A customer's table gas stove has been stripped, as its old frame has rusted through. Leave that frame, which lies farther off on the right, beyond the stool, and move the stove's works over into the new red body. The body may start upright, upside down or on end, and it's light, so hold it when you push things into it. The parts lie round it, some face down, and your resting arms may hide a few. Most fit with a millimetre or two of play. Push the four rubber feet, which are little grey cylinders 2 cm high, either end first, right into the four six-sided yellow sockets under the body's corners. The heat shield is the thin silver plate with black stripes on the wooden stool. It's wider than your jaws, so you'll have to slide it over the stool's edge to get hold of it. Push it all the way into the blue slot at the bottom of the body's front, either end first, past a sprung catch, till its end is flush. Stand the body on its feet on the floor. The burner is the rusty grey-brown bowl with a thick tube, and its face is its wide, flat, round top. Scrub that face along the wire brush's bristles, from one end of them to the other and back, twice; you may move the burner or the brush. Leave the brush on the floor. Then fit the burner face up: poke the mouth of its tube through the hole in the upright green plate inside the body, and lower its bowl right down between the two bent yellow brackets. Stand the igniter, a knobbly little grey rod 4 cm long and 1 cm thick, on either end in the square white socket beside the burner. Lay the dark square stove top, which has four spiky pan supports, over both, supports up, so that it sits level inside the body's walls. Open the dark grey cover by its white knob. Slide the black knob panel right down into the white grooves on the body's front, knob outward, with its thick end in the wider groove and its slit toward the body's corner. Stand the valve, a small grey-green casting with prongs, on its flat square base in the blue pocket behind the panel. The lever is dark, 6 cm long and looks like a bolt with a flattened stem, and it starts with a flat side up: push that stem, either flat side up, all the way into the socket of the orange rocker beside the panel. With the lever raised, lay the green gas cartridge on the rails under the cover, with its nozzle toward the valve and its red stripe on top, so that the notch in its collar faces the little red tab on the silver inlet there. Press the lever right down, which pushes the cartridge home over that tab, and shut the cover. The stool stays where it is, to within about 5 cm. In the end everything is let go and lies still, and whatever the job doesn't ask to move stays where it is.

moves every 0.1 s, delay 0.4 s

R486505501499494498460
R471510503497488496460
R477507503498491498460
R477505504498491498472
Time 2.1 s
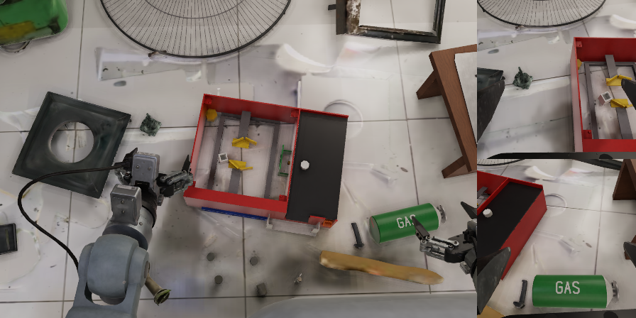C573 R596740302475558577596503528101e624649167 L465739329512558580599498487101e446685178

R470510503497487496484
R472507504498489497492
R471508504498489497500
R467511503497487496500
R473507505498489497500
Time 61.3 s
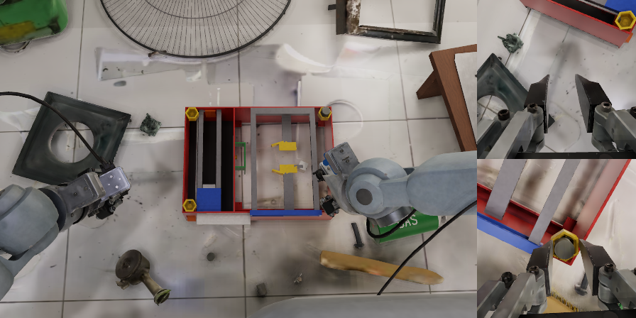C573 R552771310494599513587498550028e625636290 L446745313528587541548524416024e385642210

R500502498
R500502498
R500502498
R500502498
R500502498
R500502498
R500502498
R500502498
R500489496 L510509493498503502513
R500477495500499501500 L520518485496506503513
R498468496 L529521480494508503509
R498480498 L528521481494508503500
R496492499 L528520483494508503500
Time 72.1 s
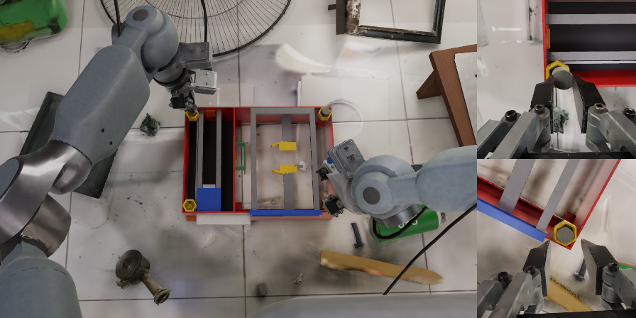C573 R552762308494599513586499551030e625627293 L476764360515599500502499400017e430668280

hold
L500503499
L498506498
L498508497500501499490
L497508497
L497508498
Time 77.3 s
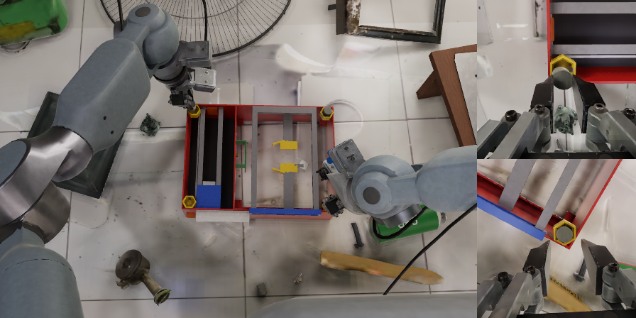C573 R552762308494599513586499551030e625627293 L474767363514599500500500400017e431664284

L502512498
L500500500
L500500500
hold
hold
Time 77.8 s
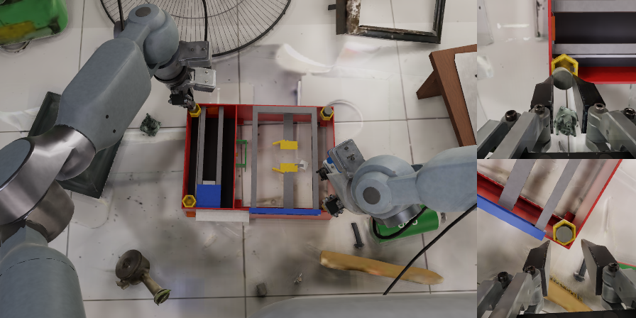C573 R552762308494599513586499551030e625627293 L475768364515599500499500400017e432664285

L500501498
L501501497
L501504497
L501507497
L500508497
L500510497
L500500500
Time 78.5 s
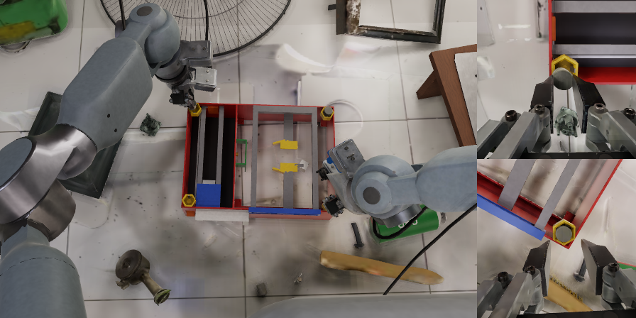C573 R552762308494599513586499551030e625627293 L475768364514599500499500400017e433664285

L500500500
hold
hold
L500496499500500499490
L500490499
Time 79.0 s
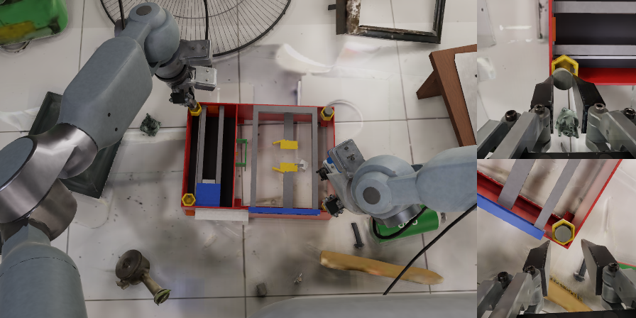C573 R552762308494599513586499551030e625627293 L475768365515599500499500400017e433664285

L500484499
L502481501
L503489502
L502500501
L502506499
L503506499e502497503
L504503500e501496504
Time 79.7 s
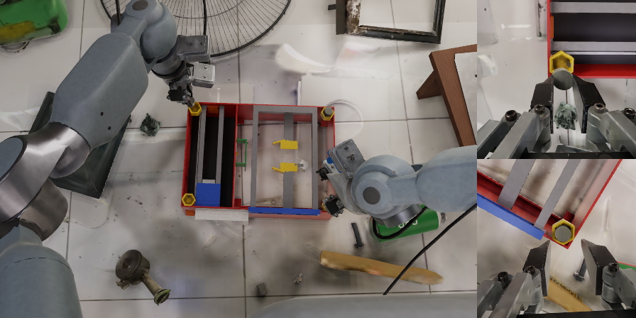C573 R552762308494599513586499551030e625627293 L474763365515599500499500400017e431663285

hold
hold
L502499500
L502499500
hold
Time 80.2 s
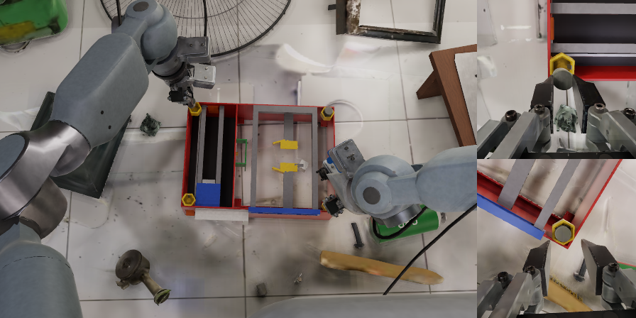C573 R552762308494599513586499551030e625627293 L474765364515599500499500400017e431662285

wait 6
L501502500500501500490
L502504500499502500490
L502506499
L503506499
L501506499
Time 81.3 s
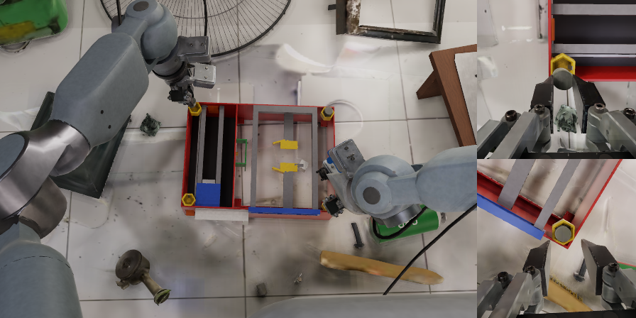C573 R552762308494599513586499551030e625627293 L475765365515599500499500400017e431662286

L502506499
L501507499
L501507499
L501508498
L501508498
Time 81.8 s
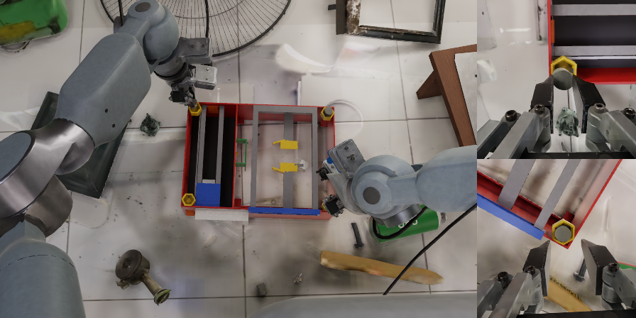C573 R552762308494599513586499551030e625627293 L475767365516599499498499400017e432662286

L501511498
L500500500
L500500500500500500490
hold
hold
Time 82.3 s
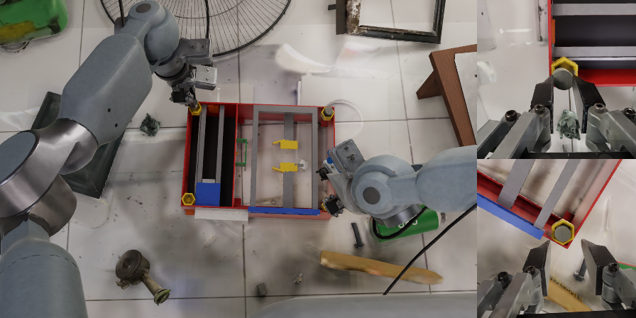C573 R552762308494599513586499551030e625627293 L476768365516599499498500400017e434663287

hold
L500503500
L500506500
L501507499
L501509499
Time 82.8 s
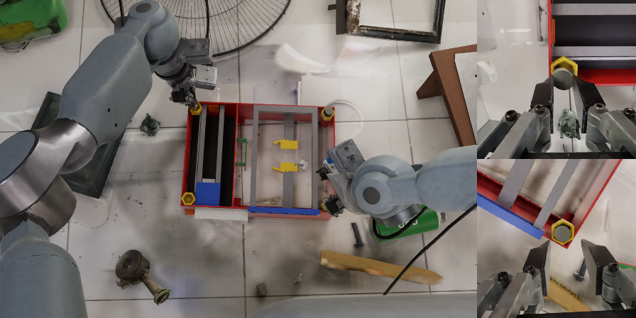C573 R552762308494599513586499551030e625627293 L476768365516599499498500400017e434663287

L501512498
L500500500
L500500500500500500490
hold
hold
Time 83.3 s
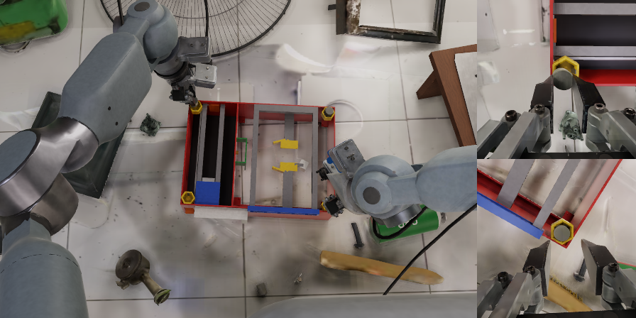C573 R552762308494599513586499551030e625627293 L476768366517599500498500400017e434663287

L500495500499500501490
L500490500499500502490
L500485501
L500484500
L499494500
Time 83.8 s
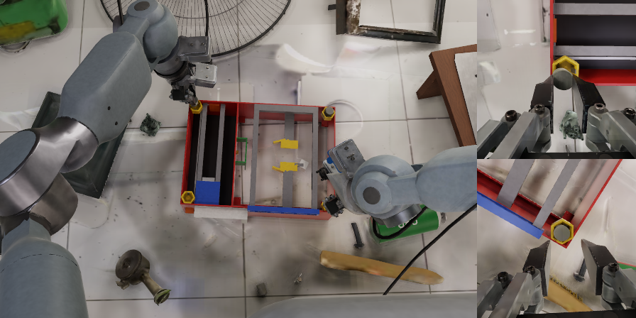C573 R552762308494599513586499551030e625627293 L476768366517599500498500400017e434662287

L500503500
L501508499
L501507499
L501504499
L501502499
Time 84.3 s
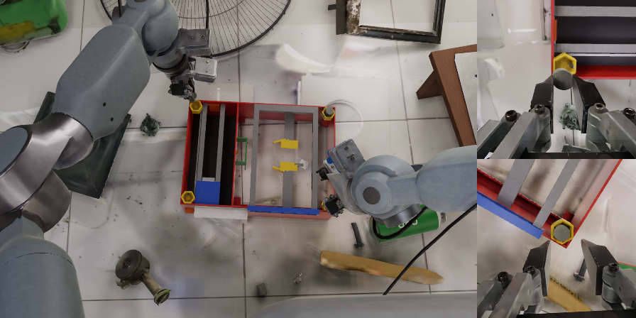C573 R552762308494599513586499551030e625627293 L475763367515599499498500400017e432661287

L501502499
L501502499
L501502499e500496502
L501502499e500496502
hold
L498500501
L498500501
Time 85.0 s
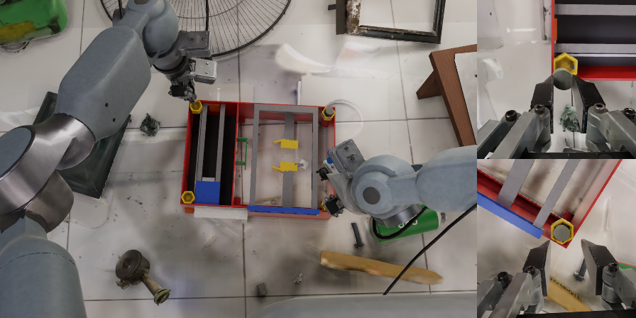C573 R552762308494599513586499551030e625627293 L476764366516599499498499400017e433661288

hold
hold
hold
L500502499
L501505498500501500490
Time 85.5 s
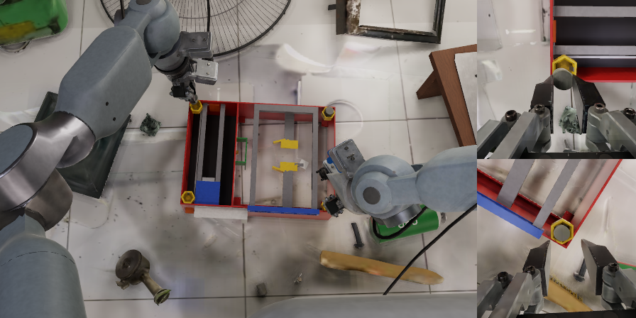C573 R552762308494599513586499551030e625627293 L476765366515599499498499400017e433660288

L501507497500502501490
L501508496
L503507497
L502506498
L502507499
L503507499
L502508498
L501509498
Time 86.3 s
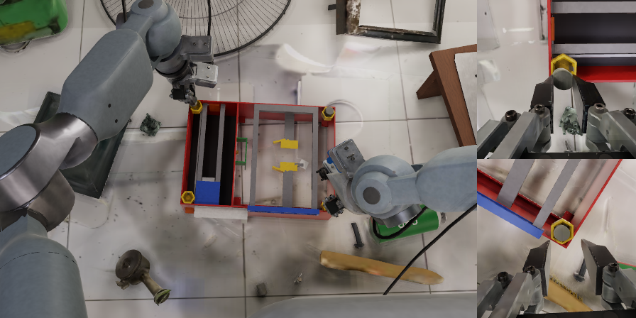C573 R552762308494599513586499551030e625627293 L475767366514599499496500400017e434661288

L501511498
L500500500
L500500500
hold
hold
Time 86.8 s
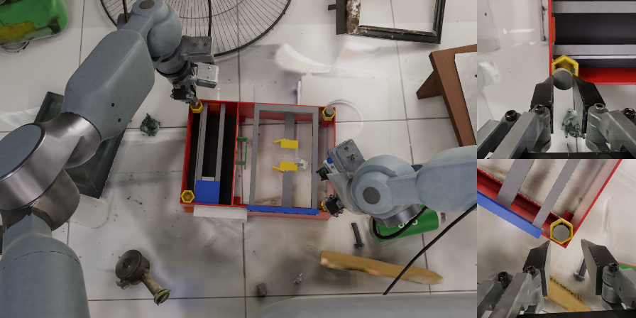C573 R552762308494599513586499551030e625627293 L476768367515599499496500400017e435661288

L502503499
L502506499
L501507499
L501509499
L500500500
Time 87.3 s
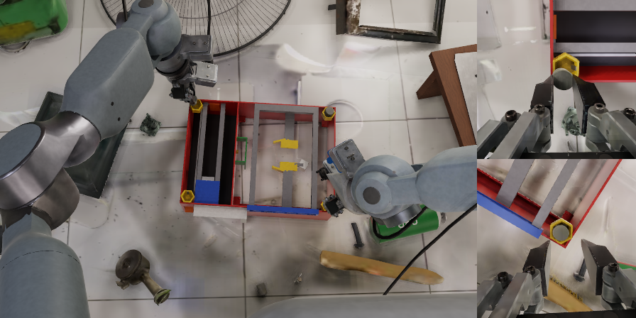C573 R552762308494599513586499551030e625627293 L475768367514599499496500400017e435661289

L500500500
L500502500
hold
L502496500
L502491500501501499490
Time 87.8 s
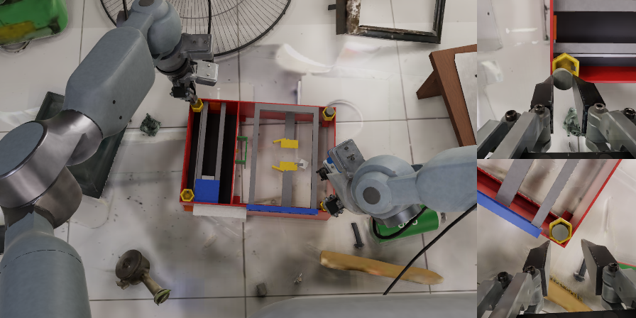C573 R552762308494599513586499551030e625627293 L475768368515599499496500400017e436661289

L501485500
L499483500
L502491501
L503501501
L501507499
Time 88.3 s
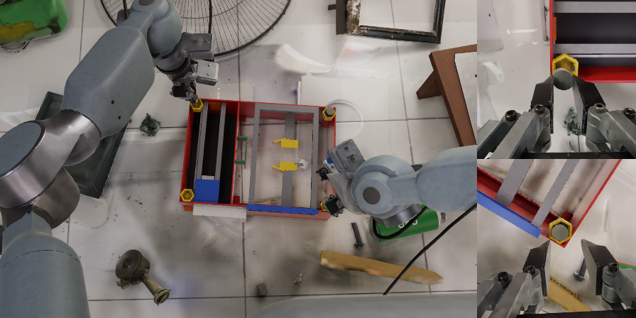C573 R552762308494599513586499551030e625627293 L475766367515599499495500400017e435660289

L502507499
L502504499
L502502499
L502501499
L502501499
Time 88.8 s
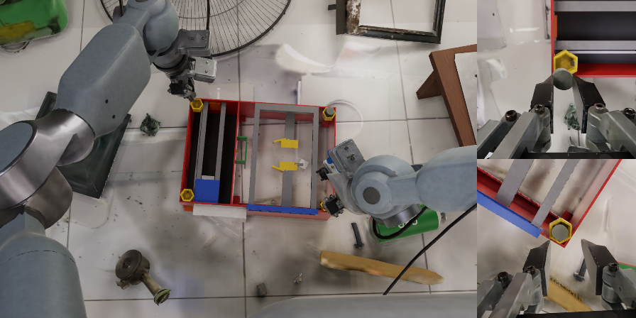C573 R552762308494599513586499551030e625627293 L475764368515599500495500400017e433660289

L502501499
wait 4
L503499499497505499490
L505498497495511499490
L502498498496510500490
L498500499497506501490
L496503499498503501490
L497505500
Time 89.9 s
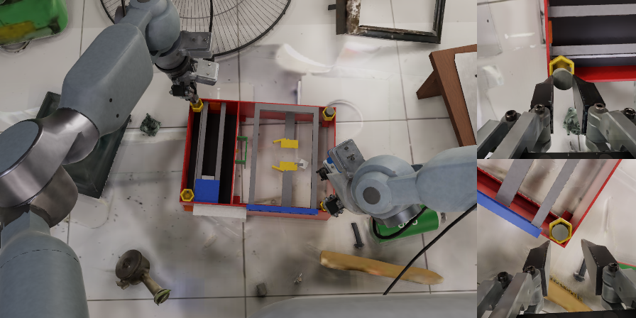C573 R552762308494599513586499551030e625627293 L477765367516599496490498401017e435660290

L496504500
L497502500e501496503
hold
L496499501
L496499502
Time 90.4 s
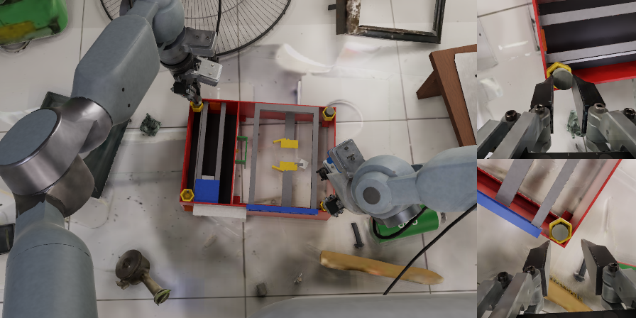C573 R552762308494599513586499551030e625627293 L478766366516598491481494402017e440658293

L496499502
L496499501
L497499501
L497499501
L496500501
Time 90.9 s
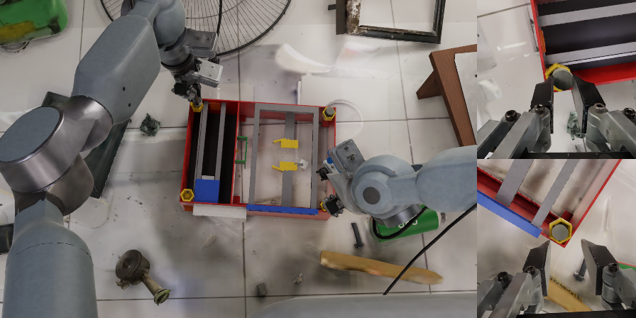C573 R552762308494599513586499551030e625627293 L478766366516598491481494402017e441657293

L497500501
L497499501
L497499501
L497499501
L497499501
L497499501
L497499501
L497500500
L498500500
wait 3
L500502500
L500504500
L500506500
L501506499
L500507498
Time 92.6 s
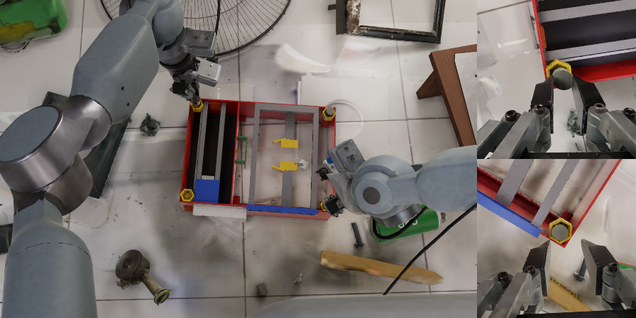C573 R552762308494599513586499551030e625627293 L477766366516598491481494402017e440657293

L500508498
L501508498
L501508498
L501509497
L500509497
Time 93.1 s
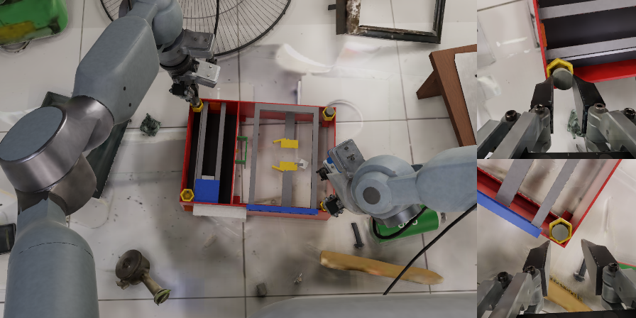C573 R552762308494599513586499551030e625627293 L477768366516598491481494402017e442658293

L500506497e503498502
L500503497
L499502498
L499502498
L499501498
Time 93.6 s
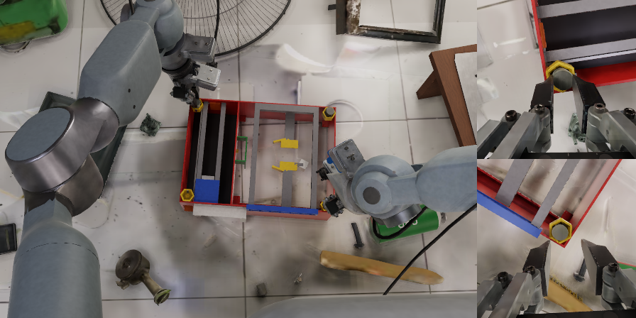C573 R552762308494599513586499551030e625627293 L477771366516598492482495402017e443659293

L499501498
L499502499
L499502499
L499501499
L499501498
L500501498
L499503498
L499504498
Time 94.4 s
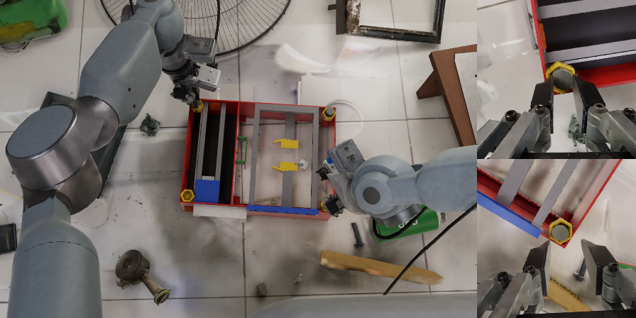C573 R552762308494599513586499551030e625627293 L477771366516598491481495402017e443658294

L499503498
L500503498
L500503498
L500503498
L500503498
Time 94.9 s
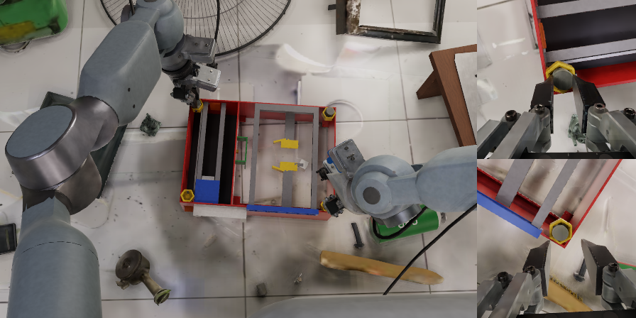C573 R552762308494599513586499551030e625627293 L477771366516598492481495402017e443658294

L500503498
L500503498
L500503498
L500503498499500501515
L500503498499500501515
L500503498500500500512
L499503498500500500505
L499503498
L499503499
L499503499
L499503499
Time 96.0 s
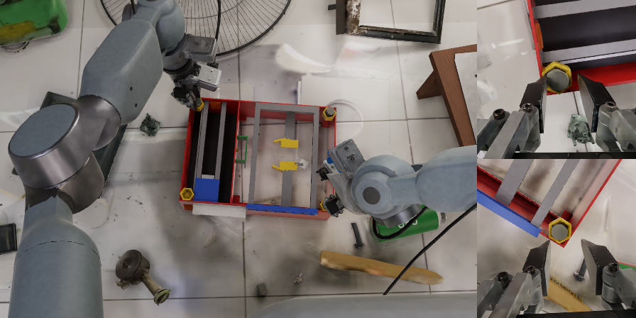C573 R552762308494599513586499551030e625627293 L477771366515598491481494402029e444658294

L500503499
L500503499
L499502499
L499502499
L500502499
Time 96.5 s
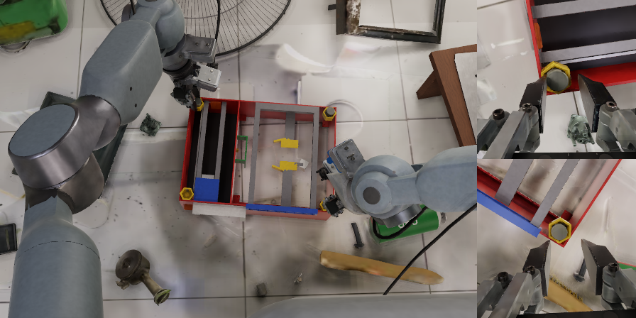C573 R552762308494599513586499551030e625627293 L477772366516598491481494402029e443658294

L499503499
L499503499
L498484498500501500500
L497465497500502499500
L504466486499506497507
L516479475498510496507
L521489464497512496505
L513494476498508498500
L510496476498508498500e487494496
L512496470497510497500e485493496
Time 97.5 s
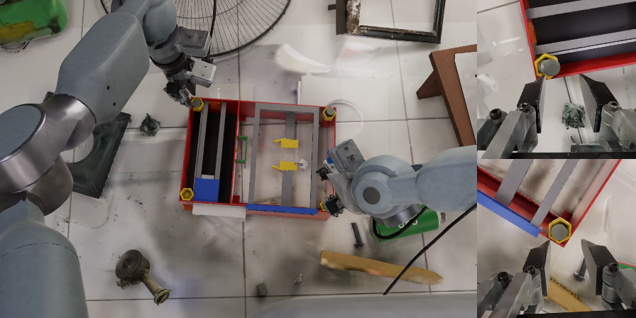C573 R552762308494599513586499551030e625627293 L476762362517598489477493403033e434655292

L512495465497511497500
L510496477498507498500
L511500475498508497500
L512503468497510496500
L513505461496511496500e492497497
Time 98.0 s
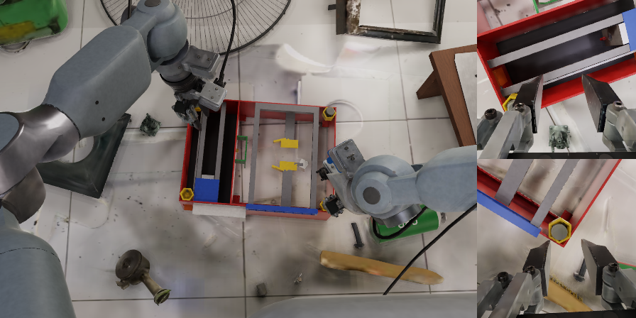C573 R552762308494599513586499551030e625627293 L483758348519596482461490408036e427653289

L509504475497507497500e495493501
L507505478498507498500
L510506473497508497500
L514509464496510496500
L509507475497507497500
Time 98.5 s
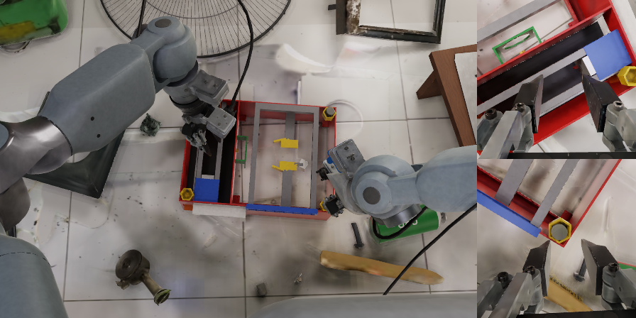C573 R552762308494599513586499551030e625627293 L489759334522594474447489416036e423653287

L508506476497507497500e499498501
L511507471497508496500e499498501
L512509465496510495500
L509506476497507496500
L509507476497506497500
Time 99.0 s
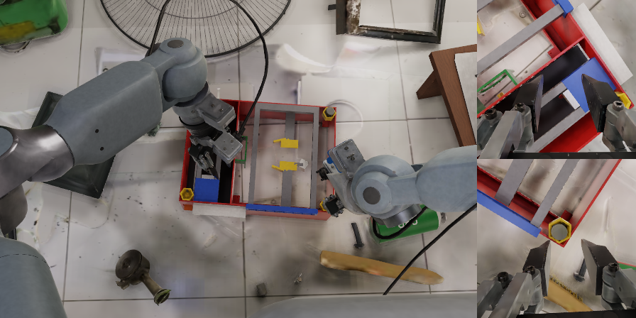C573 R552762308494599513586499551030e625627293 L494762322523592467436489424036e422654286

L513508471497508496500
L516511463496510495500e506505501
L510508475497507496500e505500503
L508510478497507496500
L511513476497508495500
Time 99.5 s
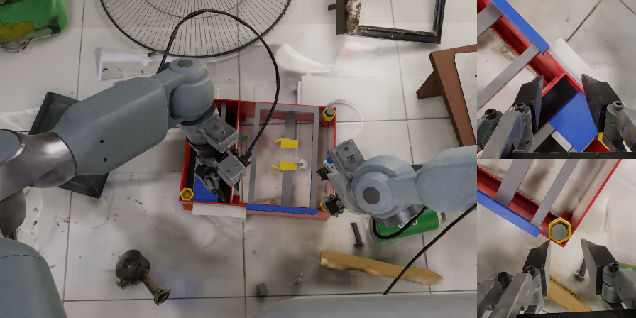C573 R552762308494599513586499551030e625627293 L498765309524588459425490434036e422655285

L514517467495509495500
L508512477497505497500
L507514480497504497500
L509518476497506496500
L511522471496507496500
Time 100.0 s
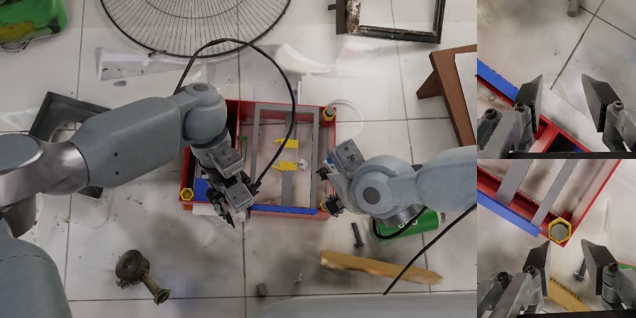C573 R552762308494599513586499551030e625627293 L504770295525583450416493447036e426658285

L508515480497505497500
L505513485498504498500
L505512486498504498500
L506512484497504498500
L505510488498503498500
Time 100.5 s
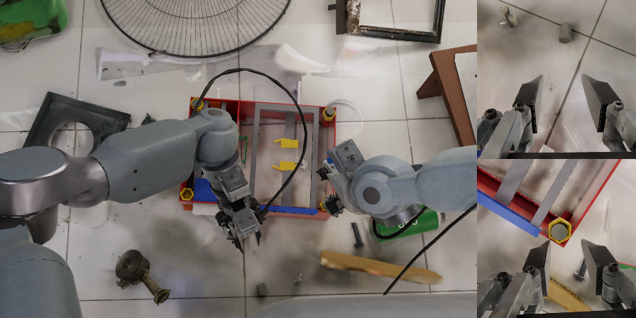C573 R552762308494599513586499551030e625627293 L508778283524579443410496456036e431664284

L504509491
L503507492499501499500
L503505492499502499500
L503505493499502499500
L504505493
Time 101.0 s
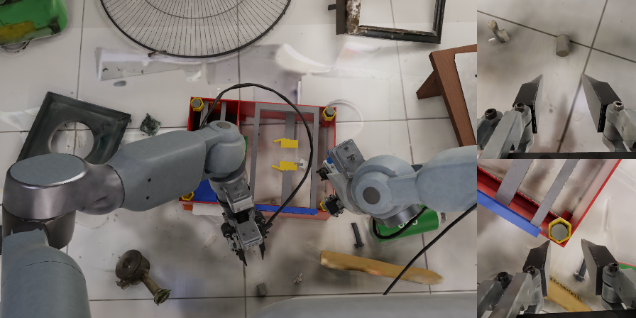C573 R552762308494599513586499551030e625627293 L511783277524576439408498462036e435668283

L504506493499501499500
L502504495
L501502498
hold
hold
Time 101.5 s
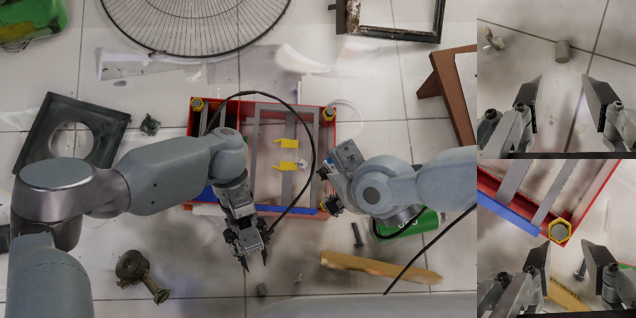C573 R552762308494599513586499551030e625627293 L512785274523575438407499464036e437670282

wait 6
L502507493500502499500
L504513488500504499500
L503513486499504500500
L502511490
L501510493
L501508493
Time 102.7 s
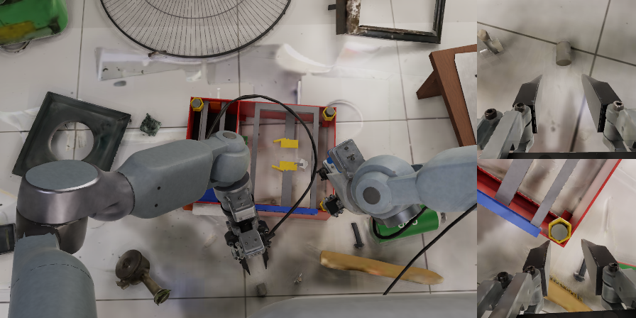C573 R552762308494599513586499551030e625627293 L513787272523574437406500466036e439671282

L501506494
L501506495
L501506495
L501506495
L500504496
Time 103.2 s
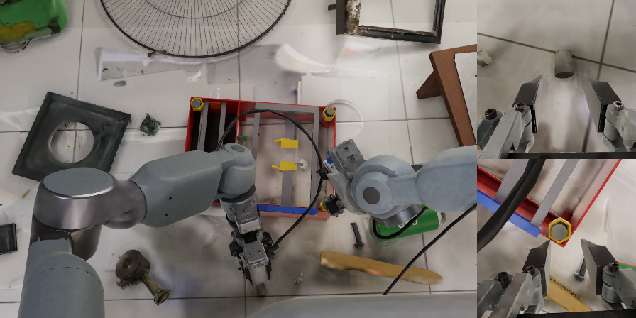C573 R552762308494599513586499551030e625627293 L514792267521574436405500468036e443674280

L499502497500500500464
L500501499500500500464
L499500500500500500475
L499500500500500500485
L499500500500500500485
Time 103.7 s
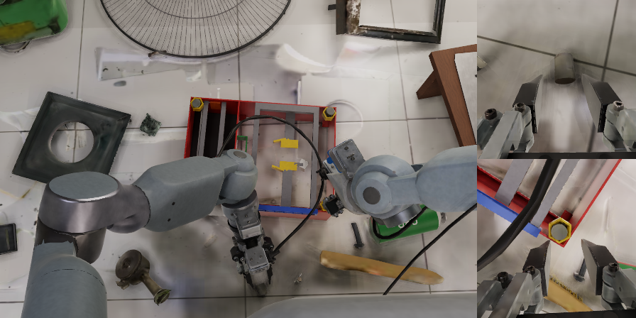C573 R552762308494599513586499551030e625627293 L515795265521574436405500468031e444675279

L499500500500500500485
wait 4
L498480501501500501490
L498460503503501501490
L493458512510504499490
L491466518516506499490
L486473520518507500490
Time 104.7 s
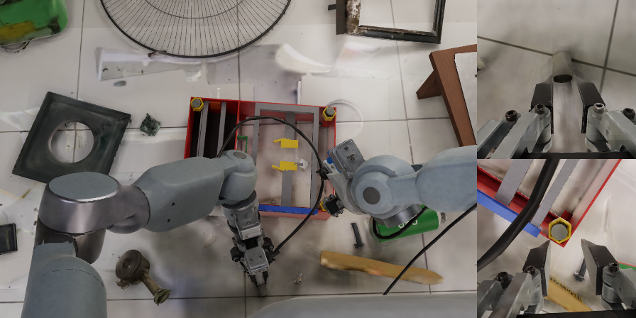C573 R552762308494599513586499551030e625627293 L514794265521574436405499468016e442674280

L488476519518507499490
L486479519518507499490
L484480518518507500490
L486479518518507500490
L486480518518507500490e476486489
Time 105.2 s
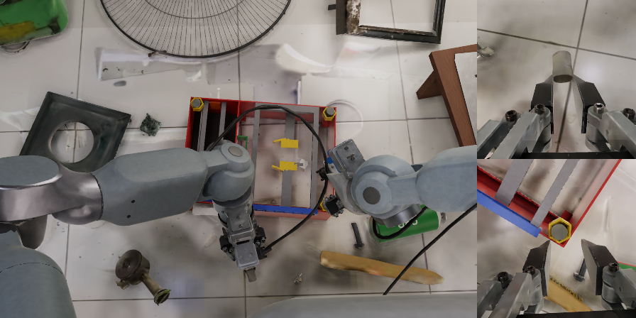C573 R552762308494599513586499551030e625627293 L507779274515587454403504476016e426663282

L485482519518506500490e477488487
L485483519517506500490
L485485519518506500490
L484487519518506501490
L484490517517506501490
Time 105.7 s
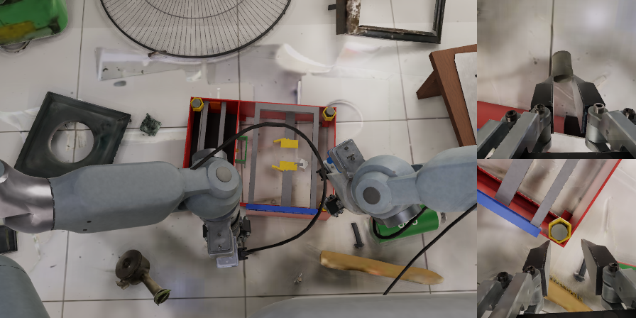C573 R552762308494599513586499551030e625627293 L498771285510598484401509490016e413654279

L484491519518507500490
L482494519518506501490
L482495517517506501490
L483496517517506500490
L480497517517505501490e487498480
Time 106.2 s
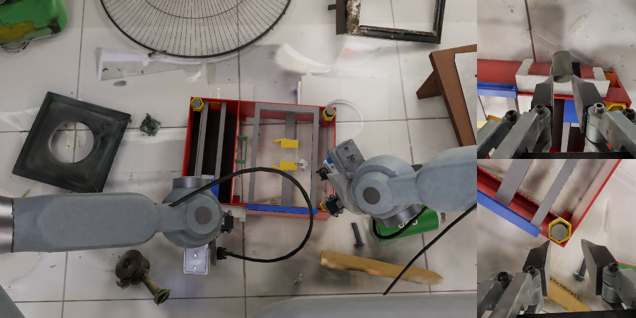C573 R552762308494599513586499551030e625627293 L489764297509598517400508504016e404648272

L482499515516505501490e489501482
L485500512513504501490
L486500510510503501490
L492500506506502501490
L493505503504501501490
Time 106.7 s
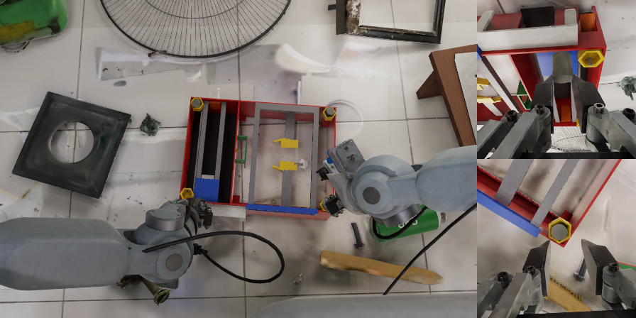C573 R552762308494599513586499551030e625627293 L480761309511587547402503517016e397645265

L495508505504501500490
L495509504503501500490
L496507504503501500490
L497506504504501500490
L497507503503501501490
